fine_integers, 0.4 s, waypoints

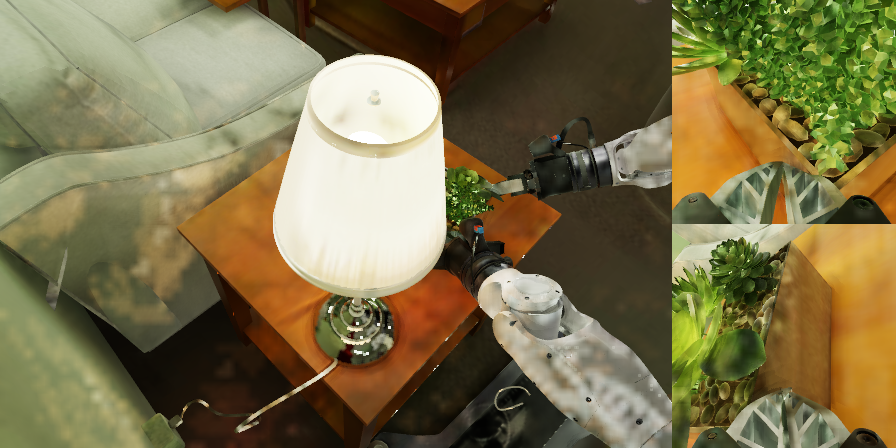R 510 -53 63, 63 66 -42, 25 -68 -69, 0. L 502 91 64, 77 -36 -53, -45 -89 -4, 0. Camera 239 580 849, 43 -37 -82, -65 -76 0
50966,-5329,6285,-21277,567,-9132,0,50186,9149,6356,25122,-6260,14142,0

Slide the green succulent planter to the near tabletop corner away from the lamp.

45386,-8561,5880,-20613,-2143,-10055,0,45068,3987,6466,24350,-7087,13620,0
